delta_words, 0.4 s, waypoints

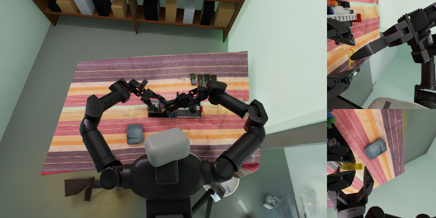R -2 992 311, -83 51 -21, -54 -69 48, 16. L -13 993 313, 81 26 -53, -49 -19 -85, 57. Camera 1286, -1 96 30, 100 2 0

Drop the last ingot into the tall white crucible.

R close 16 L left 11 up 1 away 6 tipaway 0 open 1
